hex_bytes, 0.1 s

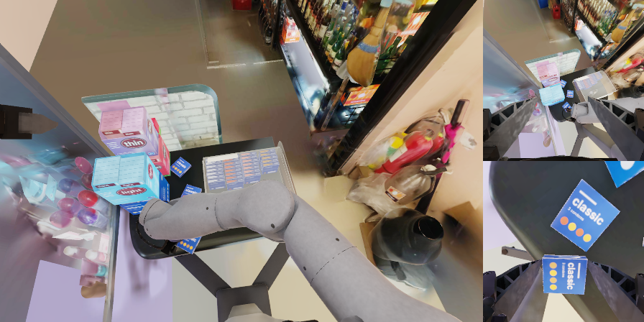R -208 851 158, 0 100 0, 42 0 91, 68. L -307 263 202, 11 83 55, 99 -2 -17, 83. Camera 868, 0 88 48, 100 0 0

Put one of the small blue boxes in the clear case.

7E47F47A580080080034F800800800800800800000
